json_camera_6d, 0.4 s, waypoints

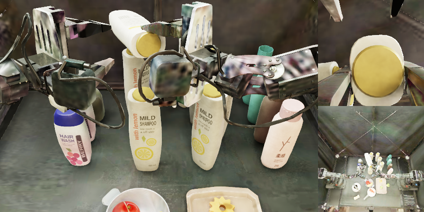R -20 -105 510, -77 -33 54, 3 -87 -49, 37. L -88 -101 511, 71 -33 62, 3 -87 -50, 51. Camera 577, -1 -75 -66
{"right": {"position": [-0.020, -0.105, 0.510], "rotation": [-0.633, 0.360, -0.686, 0.034, -0.872, -0.488], "gripper": 0.037}, "left": {"position": [-0.088, -0.101, 0.511], "rotation": [-0.703, -0.371, 0.607, 0.026, -0.866, -0.499], "gripper": 0.051}}

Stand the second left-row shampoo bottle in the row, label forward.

{"right": {"position": [-0.020, -0.103, 0.513], "rotation": [-0.638, 0.364, -0.679, 0.030, -0.869, -0.494], "gripper": 0.000}, "left": {"position": [-0.054, -0.110, 0.530], "rotation": [-0.686, -0.353, 0.637, 0.016, -0.882, -0.471], "gripper": 0.052}}
